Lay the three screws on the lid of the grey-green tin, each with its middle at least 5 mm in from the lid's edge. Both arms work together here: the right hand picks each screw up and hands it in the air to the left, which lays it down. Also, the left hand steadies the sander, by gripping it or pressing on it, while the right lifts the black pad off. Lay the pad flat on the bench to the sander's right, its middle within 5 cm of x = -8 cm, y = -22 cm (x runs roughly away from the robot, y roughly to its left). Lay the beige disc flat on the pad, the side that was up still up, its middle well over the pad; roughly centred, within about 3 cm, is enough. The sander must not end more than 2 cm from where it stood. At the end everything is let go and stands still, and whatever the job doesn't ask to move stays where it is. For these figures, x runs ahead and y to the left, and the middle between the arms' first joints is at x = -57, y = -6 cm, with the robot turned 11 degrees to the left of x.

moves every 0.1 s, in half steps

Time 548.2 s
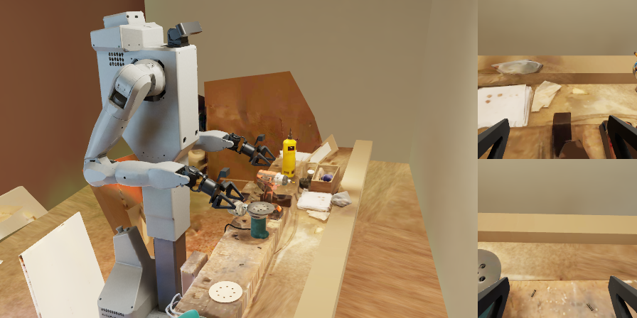C520 R500680625587537468466499406089e353671684 L542682741587536466464498407089e391670792

R499512490504494503460
R493528477507488507460
R489552452510476514460
R488544454508480513463
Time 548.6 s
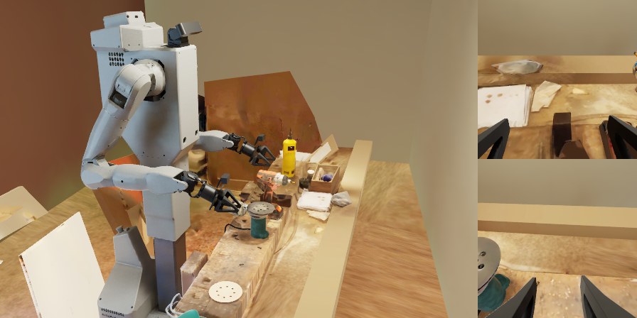C520 R500685623589541479475504403039e353671678 L542682741587536466464498407089e391670792

R489552446508478515479
R493538461509480509493
R492552456510476514500
R488552444512476516500
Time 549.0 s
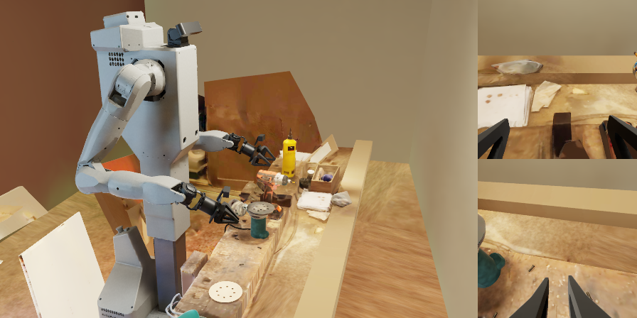C520 R499694615587549497491510401017e353671662 L542682741587536466464498407089e391670792

R485580419519460523500
R488580411517458521500
R488566426516466518500e527470364
R489568422516466518500e539466366
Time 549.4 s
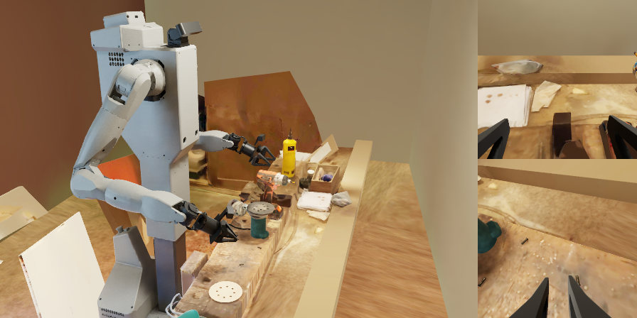C520 R497708605579557522511522403017e356667639 L542682741587536466464498407089e391670792

R489548434510474514500e534470400
R492534442505482511500e531476426
R496524459505486507500
R497518479503492505500
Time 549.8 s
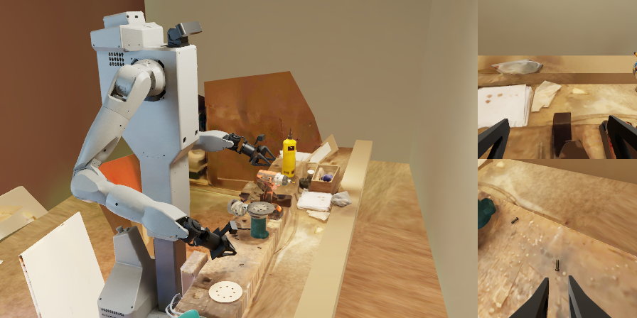C520 R496716596570561538524530408017e363662623 L542682741587536466464498407089e391670792

R497506490
R498498498
R496500497
R494502497
R494502497
R496502499
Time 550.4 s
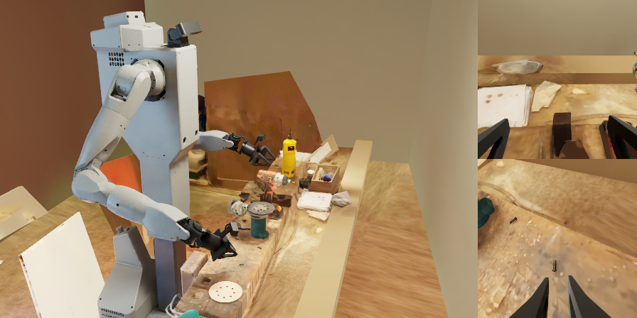C520 R496716595569561539525530408017e364662622 L542682741587536466464498407089e391670792

hold
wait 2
R503508505502502500500
R509518511502504500500
R515534520500508500500
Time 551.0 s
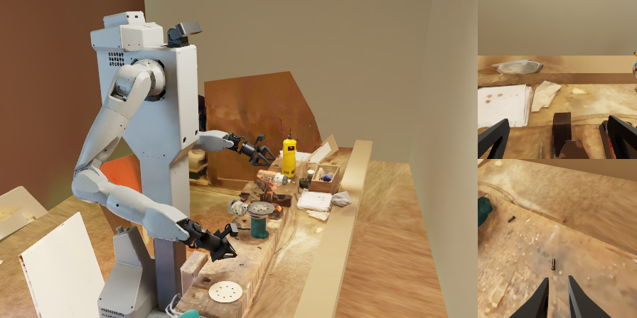C520 R496718595569561538523530408017e364663623 L542682741587536466464498407089e391670792

R520550531500510500500
R521552535502506500500
R520548529
R516530512
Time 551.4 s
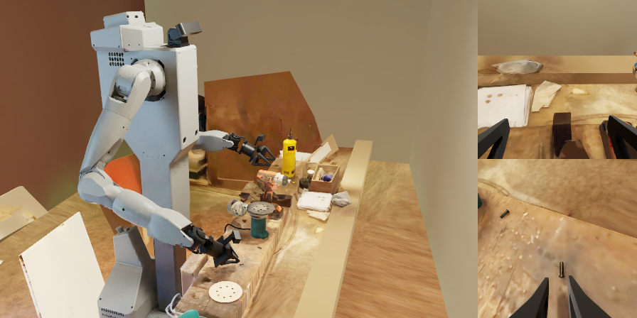C520 R499728602570561537520532407017e367667629 L542682741587536466464498407089e391670792

R512514502
R508504499
R506500501
hold
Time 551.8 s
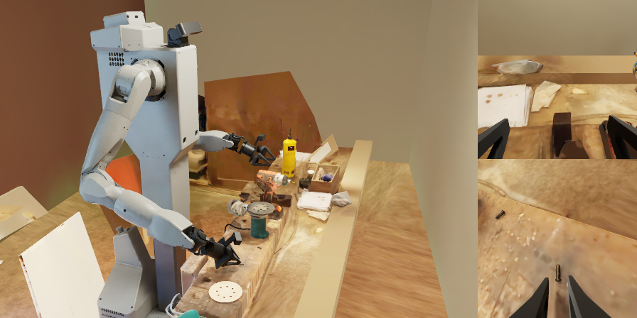C520 R500729602570561536520531407017e368667629 L542682741587536466464498407089e391670792

hold
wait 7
R504504503
R507508507500498500500
R505506505
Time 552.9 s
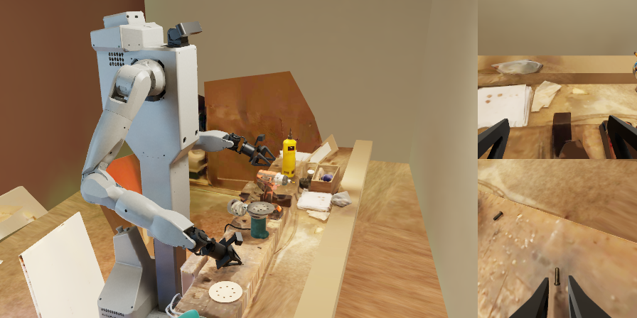C520 R501730602570561536520531407017e369668630 L542682741587536466464498407089e391670792

R507506507500496500500
R507508507
R507504505500496500500
R502502502
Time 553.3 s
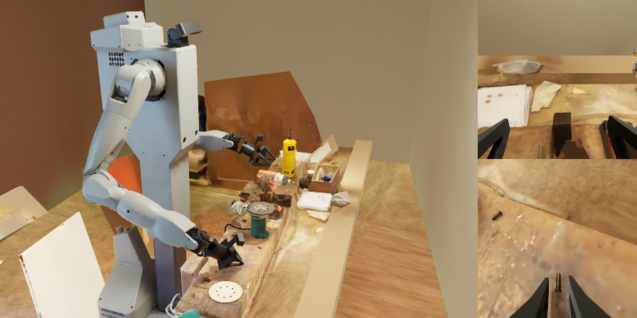C520 R502731603570561537522531407017e371668629 L542682741587536466464498407089e391670792

R500504500
R498506500
R498506502
R500506502
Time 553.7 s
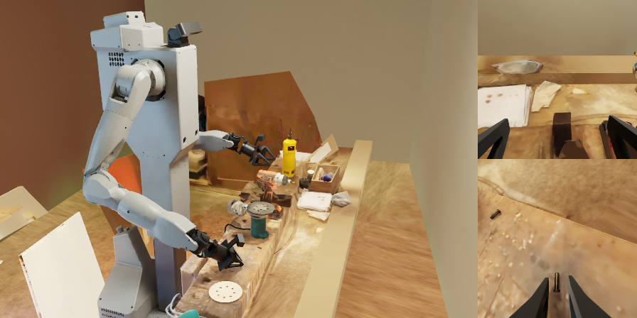C520 R502732603570562537522531407017e371668629 L542682741587536466464498407089e391670792

R500506500
R500506500
R500504502
R499506504
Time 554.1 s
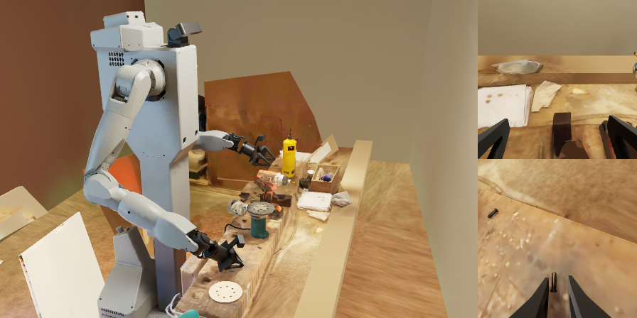C520 R502733602570561537522530407017e371668629 L542682741587536466464498407089e391670792

R500500500
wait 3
R497502504
R497502508
R497502508500500500495
R497504504500500500495
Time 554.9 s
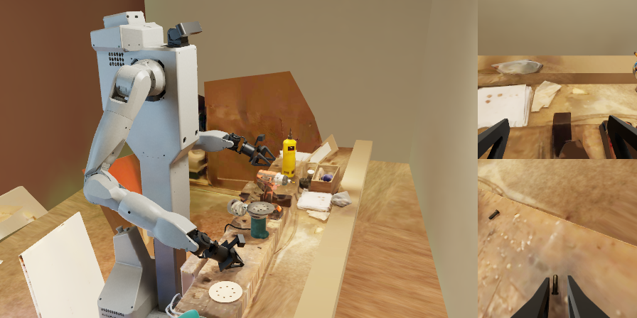C520 R503733603570561537523530407014e372668629 L542682741587536466464498407089e391670792

R497504504500500500494
R498504502500500500495
R498504502500500500495
R498504502500500500495
